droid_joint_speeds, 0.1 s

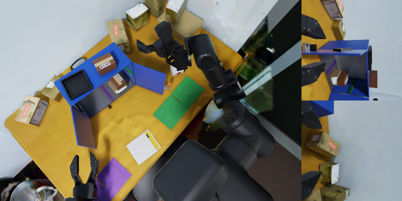R joints -18 -34 -16 -128 -81 74 -53, 559 -359 298, 89 -13 -45, -13 -99 2, 96. L joints 54 61 16 -131 45 -9 -3, 388 211 176, 81 -55 -21, -56 -83 0, 56. Camera 163 26 1028, 21 -22 -95, -73 -69 0

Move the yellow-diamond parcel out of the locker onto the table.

[-0.21, -0.15, 0.49, -0.16, -1.04, -0.17, -0.83, 0.13, 0.00, 0.00, 0.00, 0.00, 0.00, 0.00, 0.00, 0.48]
